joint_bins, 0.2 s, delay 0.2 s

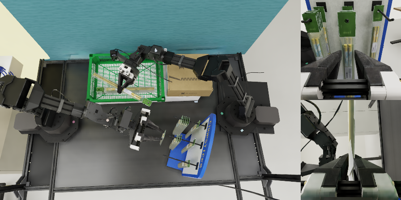R joints -22 40 -26 83 85 -12, 75 119 230, -85 52 -13, 11 -8 -99, 3. L joints -12 2 33 12 -36 -8, -129 -41 280, -32 -95 -1, -95 32 -1, 21. Camera -251 1 1032, 33 -1 -95, -4 -100 0

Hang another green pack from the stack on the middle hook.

128 128 128 128 128 128 0 127 130 125 127 128 129 0
